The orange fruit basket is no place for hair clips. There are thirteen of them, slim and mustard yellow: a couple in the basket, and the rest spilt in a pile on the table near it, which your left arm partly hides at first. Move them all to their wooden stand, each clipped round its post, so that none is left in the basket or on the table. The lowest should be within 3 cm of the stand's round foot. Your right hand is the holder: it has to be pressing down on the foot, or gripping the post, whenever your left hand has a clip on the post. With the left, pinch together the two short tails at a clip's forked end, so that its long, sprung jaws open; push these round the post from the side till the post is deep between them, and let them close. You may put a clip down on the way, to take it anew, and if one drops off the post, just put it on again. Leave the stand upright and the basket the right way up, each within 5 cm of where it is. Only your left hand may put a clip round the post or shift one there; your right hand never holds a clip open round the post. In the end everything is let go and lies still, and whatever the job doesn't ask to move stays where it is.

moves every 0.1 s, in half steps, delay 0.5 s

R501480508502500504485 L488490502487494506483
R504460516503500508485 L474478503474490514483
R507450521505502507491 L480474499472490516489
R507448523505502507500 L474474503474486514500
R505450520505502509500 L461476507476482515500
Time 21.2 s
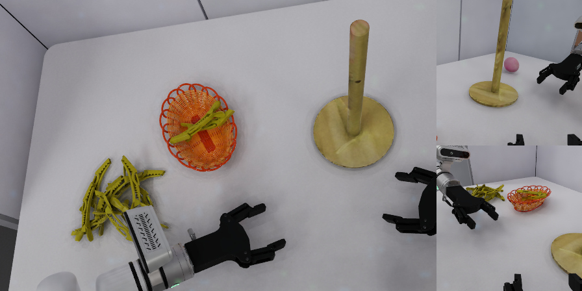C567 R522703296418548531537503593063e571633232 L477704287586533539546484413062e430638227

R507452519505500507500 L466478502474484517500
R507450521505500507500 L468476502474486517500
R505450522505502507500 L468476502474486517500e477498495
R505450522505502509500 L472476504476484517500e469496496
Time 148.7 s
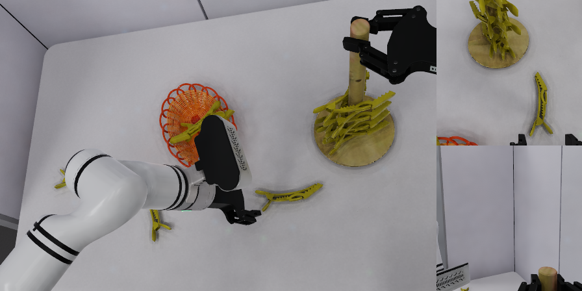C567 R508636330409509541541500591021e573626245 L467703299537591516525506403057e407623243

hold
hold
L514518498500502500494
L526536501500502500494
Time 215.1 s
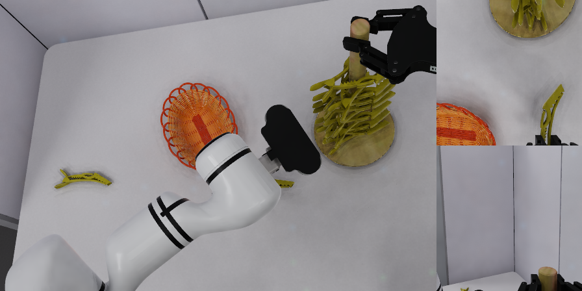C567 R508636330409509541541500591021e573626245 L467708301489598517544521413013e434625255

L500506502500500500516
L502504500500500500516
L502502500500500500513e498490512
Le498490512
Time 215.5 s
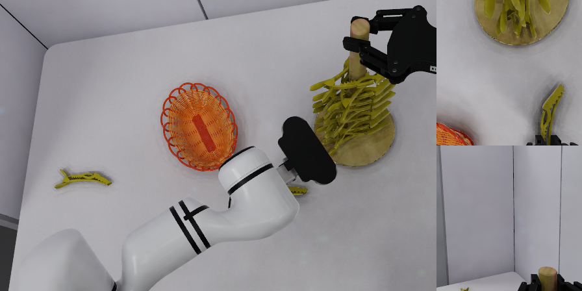C567 R508636330409509541541500591021e573626245 L471714299489598518544521413013e437624256

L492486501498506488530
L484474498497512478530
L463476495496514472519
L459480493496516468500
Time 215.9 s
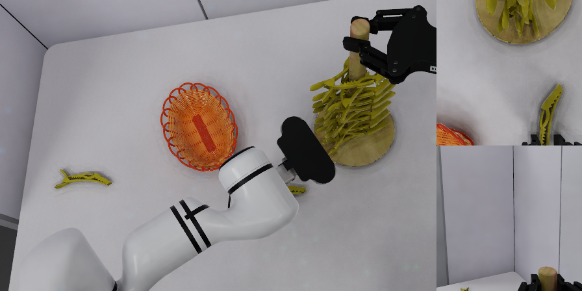C567 R508636330409509541541500591021e573626245 L471715300489598518545521413026e436624256

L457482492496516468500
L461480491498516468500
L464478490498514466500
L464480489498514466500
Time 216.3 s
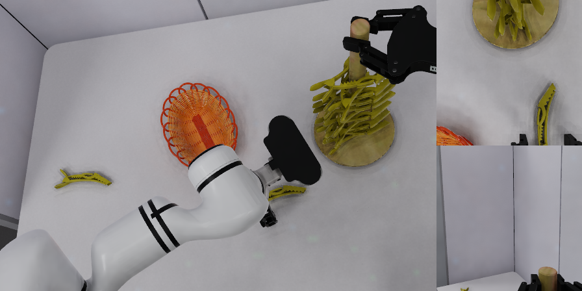C567 R508636330409509541541500591021e573626245 L471712299502599517539515409055e427623255

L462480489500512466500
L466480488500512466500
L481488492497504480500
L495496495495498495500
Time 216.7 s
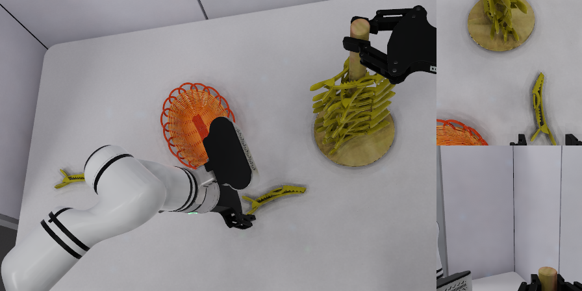C567 R508636330409509541541500591021e573626245 L464707298528595513527506404057e408620247

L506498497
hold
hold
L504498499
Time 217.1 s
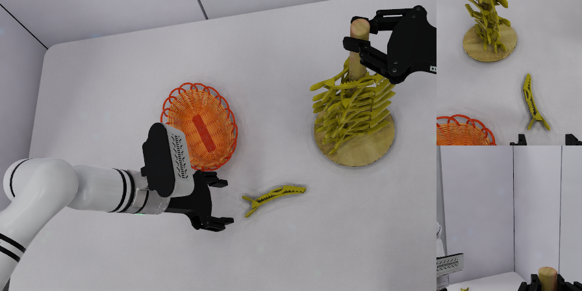C567 R508636330409509541541500591021e573626245 L457703297550586510516502401057e399618240

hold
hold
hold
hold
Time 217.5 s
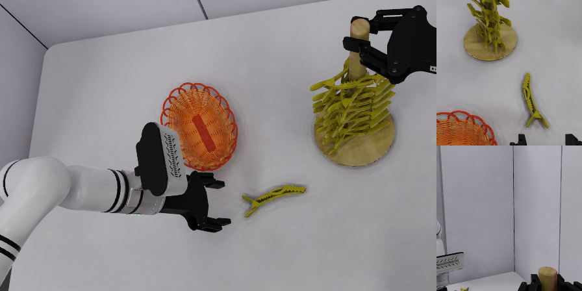C567 R508636330409509541541500591021e573626245 L457703296551585509516501401057e399618240

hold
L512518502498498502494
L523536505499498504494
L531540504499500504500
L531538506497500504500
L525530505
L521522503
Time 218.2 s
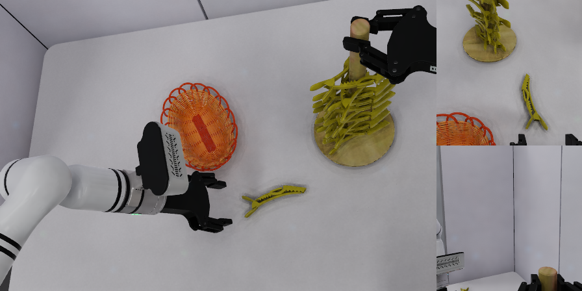C567 R508636330409509541541500591021e573626245 L457703296551586509517500401056e400618240

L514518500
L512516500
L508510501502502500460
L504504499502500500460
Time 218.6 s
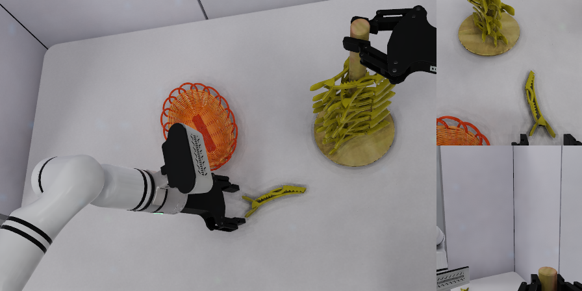C567 R508636330409509541541500591021e573626245 L462711297548587507518499402052e405621244

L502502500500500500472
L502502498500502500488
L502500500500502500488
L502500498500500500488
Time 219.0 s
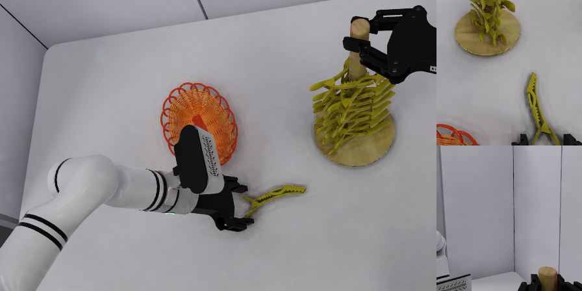C567 R508636330409509541541500591021e573626245 L464715298548587507518499402046e408622245

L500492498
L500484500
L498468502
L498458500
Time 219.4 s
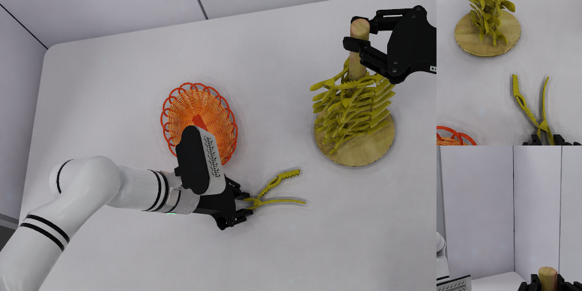C567 R508636330409509541541500591021e573626245 L465715298548587508518499402023e408622245

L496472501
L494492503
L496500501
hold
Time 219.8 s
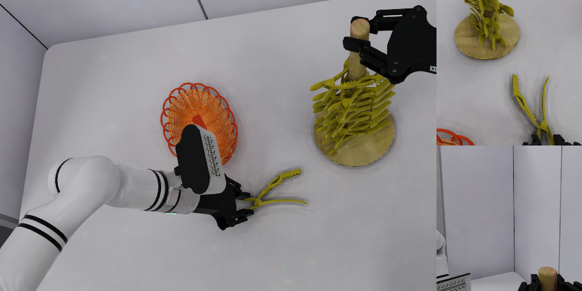C567 R508636330409509541541500591021e573626245 L465712298548587508518499402023e407622245

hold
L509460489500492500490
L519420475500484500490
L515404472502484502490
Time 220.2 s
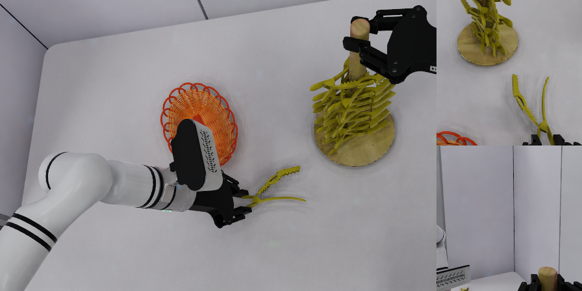C567 R508636330409509541541500591021e573626245 L465708298548587508517499402023e404620244

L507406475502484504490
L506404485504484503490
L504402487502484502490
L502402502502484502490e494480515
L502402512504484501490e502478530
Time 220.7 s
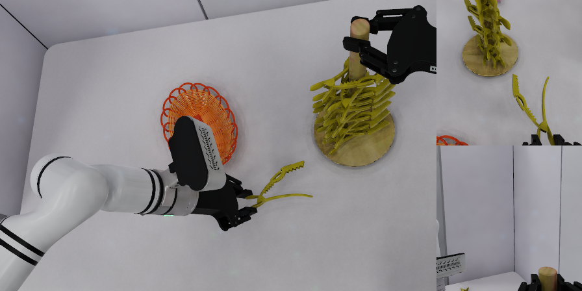C567 R508636330409509541541500591021e573626245 L469697294548587511526498403023e400618241

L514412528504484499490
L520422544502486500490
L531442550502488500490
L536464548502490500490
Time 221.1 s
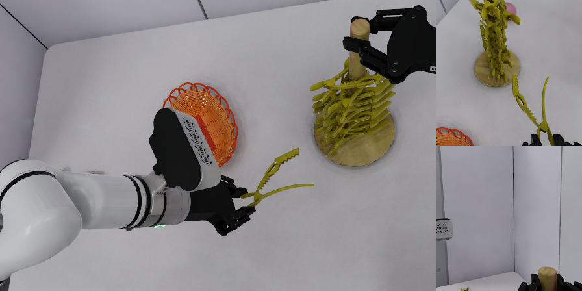C567 R508636330409509541541500591021e573626245 L470676291545587519540499408023e395612241

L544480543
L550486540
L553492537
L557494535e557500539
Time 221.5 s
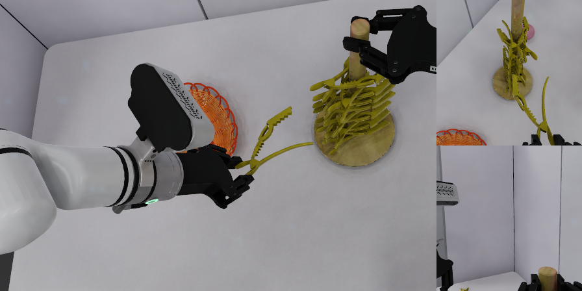C567 R508636330409509541541500591021e573626245 L473659298542587525552500414023e398607250

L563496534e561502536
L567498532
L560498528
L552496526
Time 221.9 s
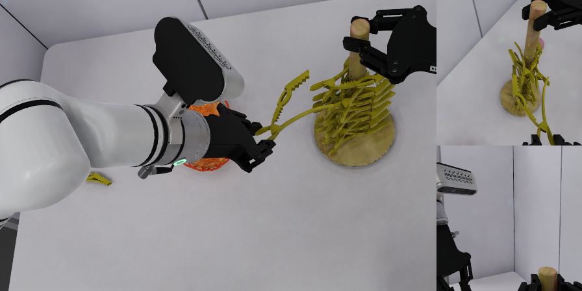C567 R508636330409509541541500591021e573626245 L480655306541587527555500416023e405604259

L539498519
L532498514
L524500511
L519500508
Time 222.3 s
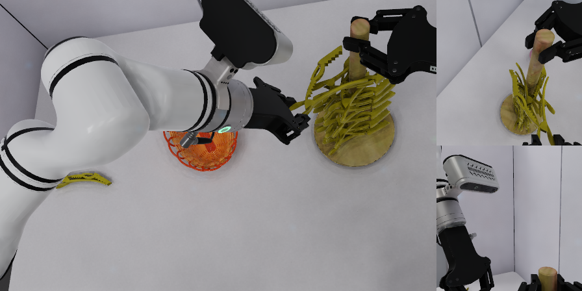C567 R508636330409509541541500591021e573626245 L493654315541587527555500416023e417603267

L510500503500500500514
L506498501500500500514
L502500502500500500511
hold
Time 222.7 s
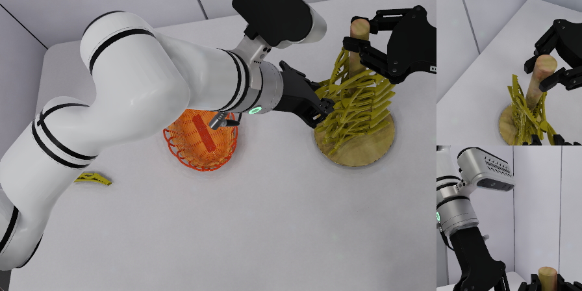C567 R508636330409509541541500591021e573626245 L500654319541587527555500416023e424602270

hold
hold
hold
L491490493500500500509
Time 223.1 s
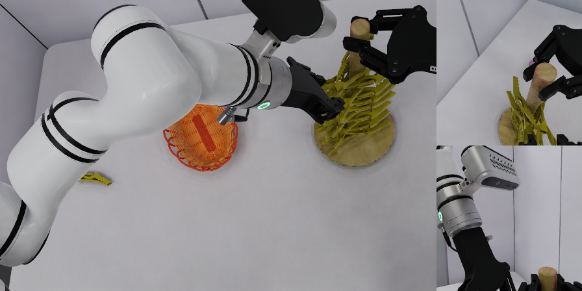C567 R508636330409509541541500591021e573626245 L502654320541587527555500416034e426601271

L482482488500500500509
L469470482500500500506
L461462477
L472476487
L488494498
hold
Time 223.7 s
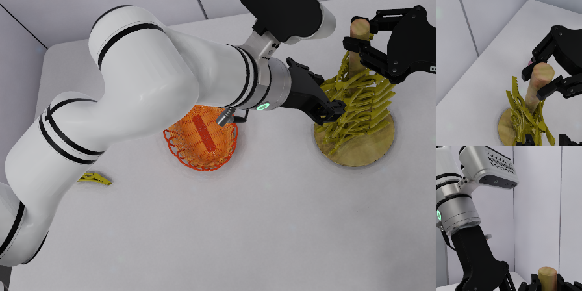C567 R508636330409509541541500591021e573626245 L501653319542587527554500416041e425601271

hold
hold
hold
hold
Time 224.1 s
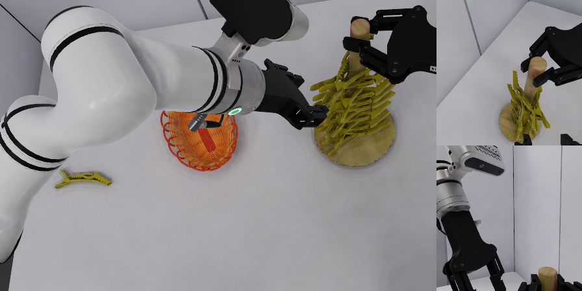C567 R508636330409509541541500591021e573626245 L496647316542587528554500416044e420599270

L471512498503504506477
L445522497503506510477
L429528499501506510485
L431526499501506510500
L431526499501504510500
L433526499501506510500
L431526497501506510500
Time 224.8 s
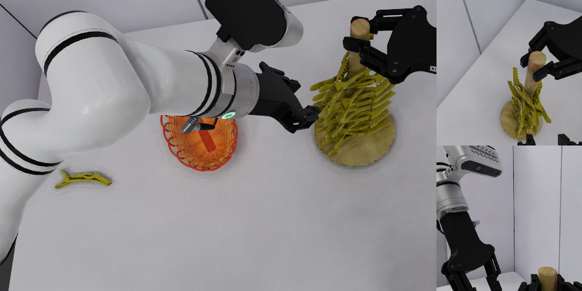C567 R508636330409509541541500591021e573626245 L492649315540587528552503415031e418599269

L433524497501506508500
L431526499501506508500e472514471
L431526499501506510500e474514471
L431528497501506510500
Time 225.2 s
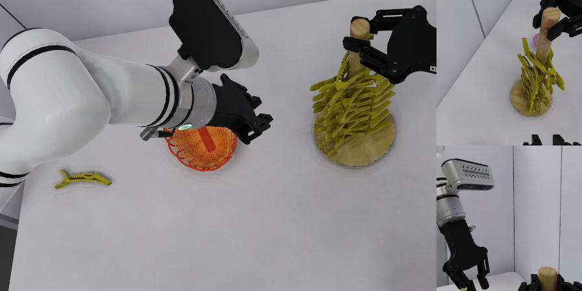C567 R508636330409509541541500591021e573626245 L478654315535590527547508412022e410600264

L431526499501506510500
L429526499501504510500
L431526499501506508500
L431528499499506508500
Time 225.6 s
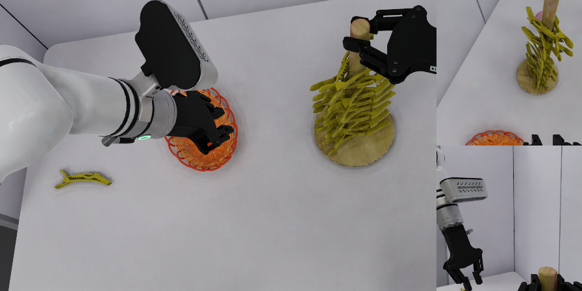C567 R508636330409509541541500591021e573626245 L464659314531592526541512410022e403602259

L431526499499504510500
L433524499501506510500
L431526497501506508500
L429526497499506508500e487508476
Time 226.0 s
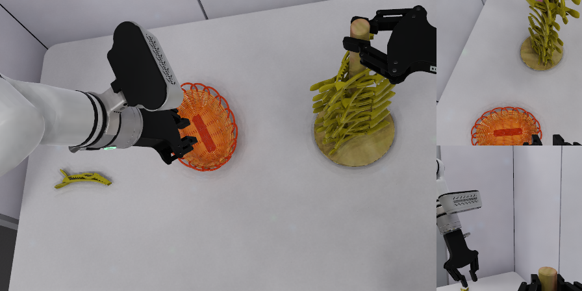C567 R508636330409509541541500591021e573626245 L450665313525593525535516408022e397602254

L431526499499506510500e491508479
L433528497499504510500
L433526497501506508500
L429526499501506510500
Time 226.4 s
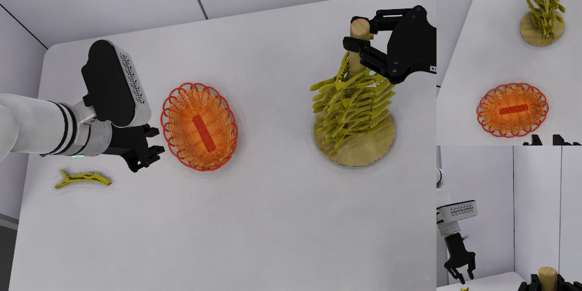C567 R508636330409509541541500591021e573626245 L437670313520595524528518406022e393602249

L431526497499506510500
L431526499499506510500
L431526499499506508500
L431526497499506508500
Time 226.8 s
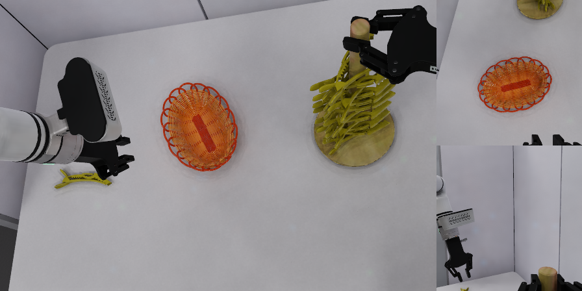C567 R508636330409509541541500591021e573626245 L423676312515596523521520404022e391603244

L433524497499506508500
L433524497499506510500
L433526499499506510500
L460516499501504506500e504510499
